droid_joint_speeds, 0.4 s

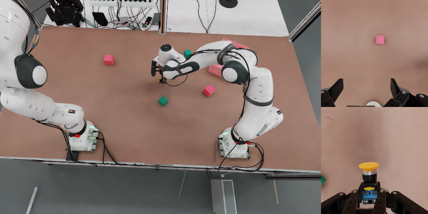R joints 29 40 23 -100 -17 135 -31, 422 -21 57, -3 1 -100, 100 2 -3, 29. L joints -2 -9 -4 -92 2 86 -3, 504 496 539, 5 3 -100, -4 -100 -3, 89. Camera -292 -6 1199, 39 0 -92, 4 -100 2

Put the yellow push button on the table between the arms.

[0.03, 0.06, -0.03, 0.02, -0.02, 0.03, 0.02, 1.00, 0.00, 0.00, 0.00, 0.00, 0.00, 0.00, 0.00, 0.00]
